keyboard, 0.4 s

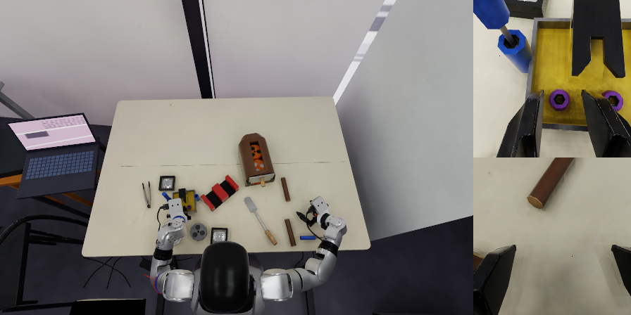R 288 1035 259, -51 63 59, 80 9 59, 80. L -250 1040 257, -19 72 67, 98 6 21, 31. Camera 1069, 0 90 43, 100 0 0

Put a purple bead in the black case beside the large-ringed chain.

L> f1 x21
